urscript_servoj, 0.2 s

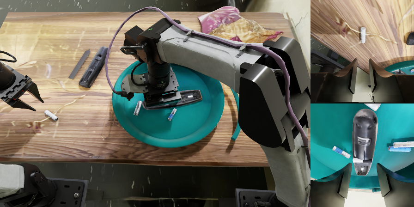R joints 48 132 110 -70 -1 -59, 303 -19 50, -4 0 -100, 96 28 -4, 57. L joints 21 90 65 -65 0 -39, 232 374 101, 0 0 -100, 86 -50 0, 26. Camera 7 -1 599, 43 5 -90, 5 -100 -2
servoj([0.8313, 2.2952, 1.9147, -1.2193, -0.0221, -1.0293]) # right
rq_move(87) # right
servoj([0.3653, 1.5742, 1.1313, -1.1296, 0.0007, -0.6821]) # left
rq_move(178) # left

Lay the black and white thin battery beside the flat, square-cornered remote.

servoj([0.8318, 2.3097, 1.9174, -1.2238, -0.0197, -1.0219]) # right
rq_move(206) # right
rq_move(177) # left
